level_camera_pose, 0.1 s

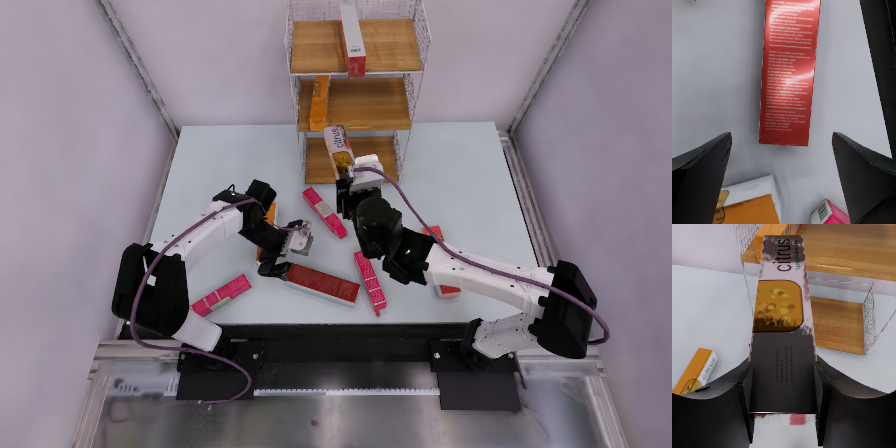R 20 640 477, -24 5 97, 97 0 24, 39. L -125 849 386, 63 75 -19, -26 -2 -96, 83. Camera 947, -1 86 50, 100 2 0
R505660369476505597597500524039 L469712346563575481474498404083

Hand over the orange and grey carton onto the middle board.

R508657379496507600600498504000 L472714344566571476466499406084
